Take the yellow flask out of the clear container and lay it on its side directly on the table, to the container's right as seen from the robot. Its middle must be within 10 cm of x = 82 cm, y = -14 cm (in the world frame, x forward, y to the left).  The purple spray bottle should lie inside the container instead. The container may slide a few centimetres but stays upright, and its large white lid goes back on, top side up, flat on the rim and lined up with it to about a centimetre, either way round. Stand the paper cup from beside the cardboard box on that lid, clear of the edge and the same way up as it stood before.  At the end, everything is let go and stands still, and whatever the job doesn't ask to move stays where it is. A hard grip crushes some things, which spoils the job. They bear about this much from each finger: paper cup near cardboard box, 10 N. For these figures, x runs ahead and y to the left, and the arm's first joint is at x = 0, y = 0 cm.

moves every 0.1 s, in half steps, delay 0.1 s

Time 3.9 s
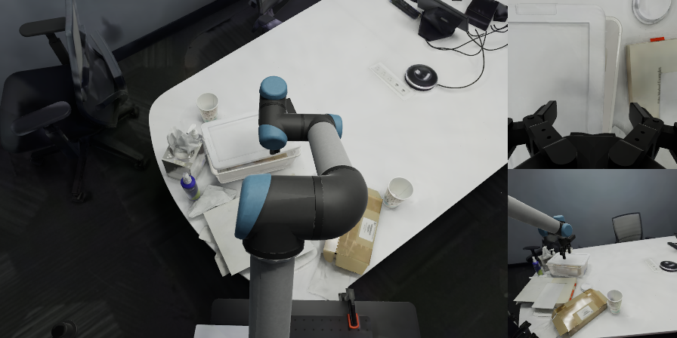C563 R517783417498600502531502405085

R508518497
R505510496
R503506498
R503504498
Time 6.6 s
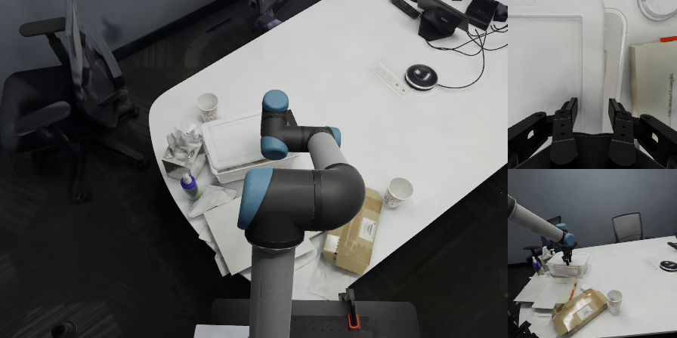C563 R518795417498600502531502405035

R498498501500500500469
R500500500500500500472
R499500498500500500472
R499500498500500500472
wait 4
R503488500
R507478502
R510466503
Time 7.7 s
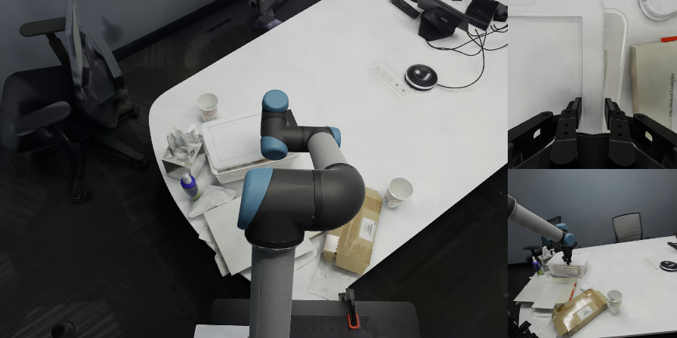C563 R518795417498600502531503405028

R514456504
R518448506
R516456508
R512464508
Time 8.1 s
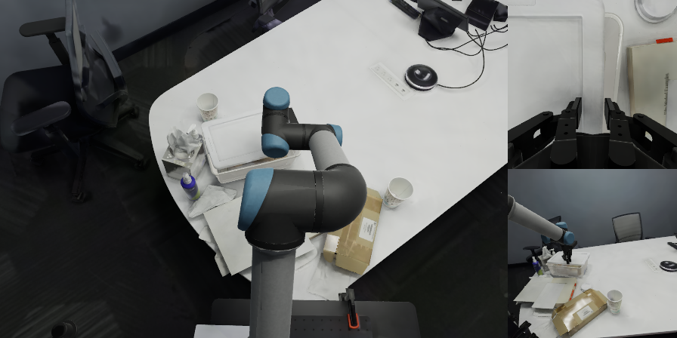C563 R519792417498600501531502405027

R509474508
R506480508
R505482506
R505484506
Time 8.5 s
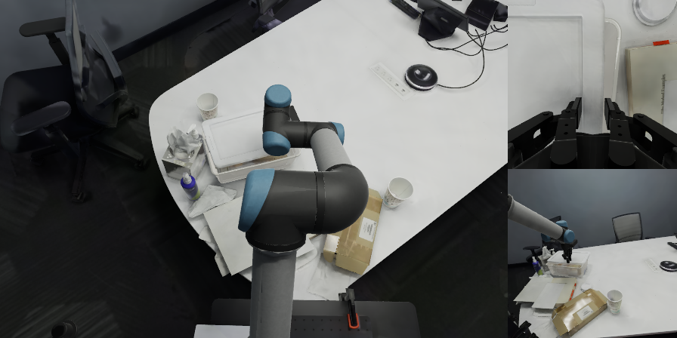C563 R520790417498600501531501405027

R505484506
R504488505
R502492503
hold
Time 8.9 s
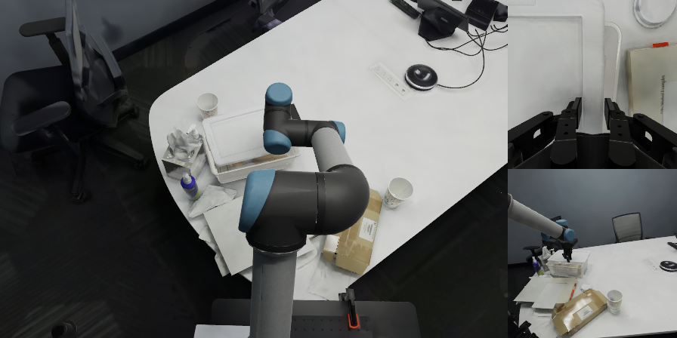C563 R520788418498600502531502405027

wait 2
R499504498
R499504498
R499504498
R499504498
R499504498
R499504498
R499504498
R502504493
R511502476
R523500449500498500490
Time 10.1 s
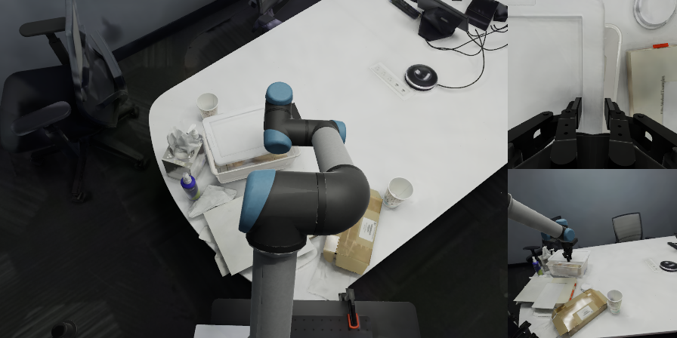C563 R520788418498600502531503405027

R538496416
R551492381500496500490
R559490349500494500490
R562490318502494499490
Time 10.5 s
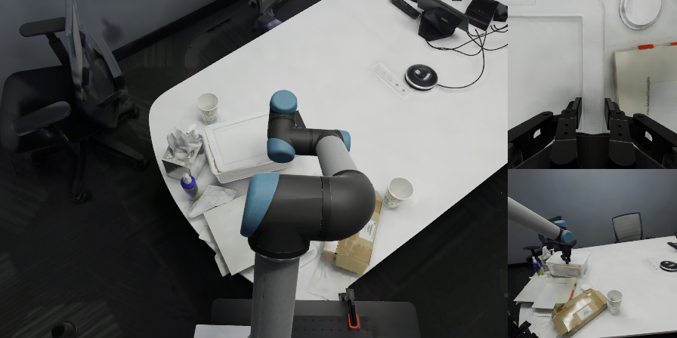C563 R525788406498600501532502405027

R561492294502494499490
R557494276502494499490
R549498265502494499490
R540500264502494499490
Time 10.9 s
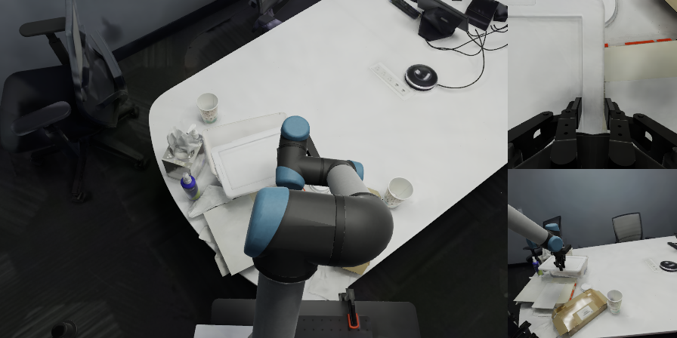C563 R531788385498600502534502406027

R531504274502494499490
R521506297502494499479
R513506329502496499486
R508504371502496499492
